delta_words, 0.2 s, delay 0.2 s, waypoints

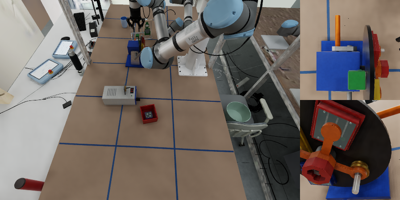R 50 917 1210, -72 59 -36, -11 42 90, 29. L -97 694 1117, 0 100 0, 100 0 -6, 38. Camera 1048, 1 83 55, 100 -1 0

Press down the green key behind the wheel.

R right 0 tipaway 0 open 1 L right 1 down 1 near 2 tipaway 0 open 1
